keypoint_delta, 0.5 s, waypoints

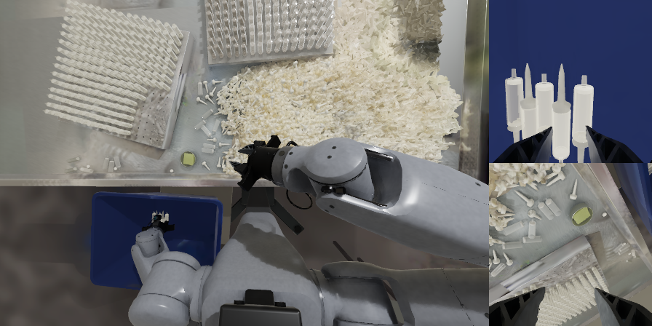R -52 432 -7, -70 71 9, -52 -42 -74, 36. L -497 845 -364, -32 95 -3, 95 32 -1, 25. Camera 713, -7 100 -5, 100 7 0

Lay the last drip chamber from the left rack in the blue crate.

R500500500502502504498498497 L489440526527502577462480548
